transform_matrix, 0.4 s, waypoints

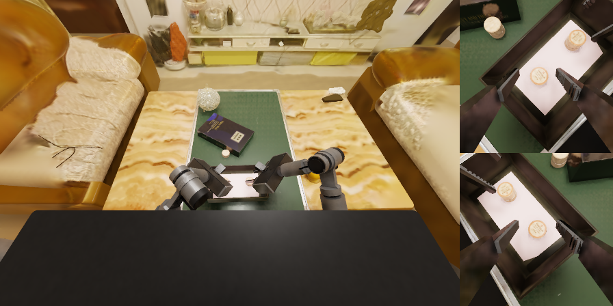R 422 -102 68, 26 44 -86, 79 -60 -6, 56. L 418 22 66, 36 -32 -88, -68 -73 -1, 56. Base. Camera 146 -1 696, 53 -1 -85, 0 -100 1
right matrix: 0.546 0.795 0.264 0.422 0.668 -0.604 0.435 -0.102 0.505 -0.062 -0.861 0.068; gripper: 0.056
left matrix: 0.641 -0.680 0.357 0.418 -0.600 -0.733 -0.320 0.022 0.480 -0.009 -0.877 0.066; gripper: 0.056
base: 0.000 0.000 0.000

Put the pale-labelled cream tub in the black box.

right matrix: 0.788 0.526 0.320 0.453 0.364 -0.818 0.446 -0.130 0.496 -0.235 -0.836 0.093; gripper: 0.050
left matrix: 0.742 -0.599 0.301 0.499 -0.557 -0.801 -0.221 0.019 0.373 -0.004 -0.928 0.079; gripper: 0.070
base: 0.000 0.000 0.001
